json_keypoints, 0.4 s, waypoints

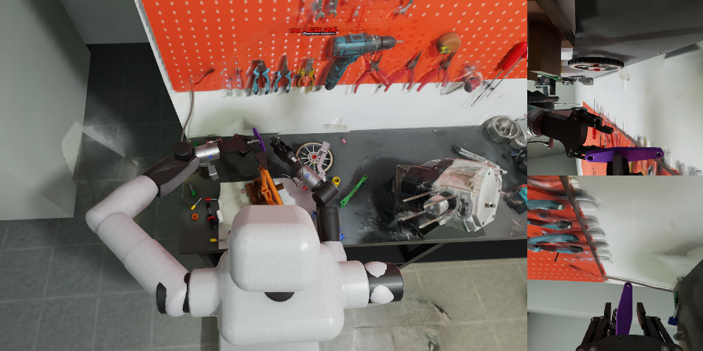R 534 -34 181, 74 66 13, 9 9 -99, 34. L 534 36 192, 31 -94 -14, 95 32 -5, 12. Camera -117 42 1152, 47 -3 -88, -5 -100 1
{"right": {"points": [444.4, -112.5, 165.3, 531.1, -36.0, 207.2, 536.1, -31.4, 153.9]}, "left": {"points": [496.7, 148.5, 208.1, 549.2, 40.7, 191.0, 519.0, 30.5, 192.6]}}

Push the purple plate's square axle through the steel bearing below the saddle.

{"right": {"points": [456.3, -105.4, 169.0, 543.6, -29.7, 211.2, 544.0, -19.9, 158.1]}, "left": {"points": [521.6, 143.3, 209.3, 563.2, 30.3, 207.6, 544.0, 25.0, 207.9]}}
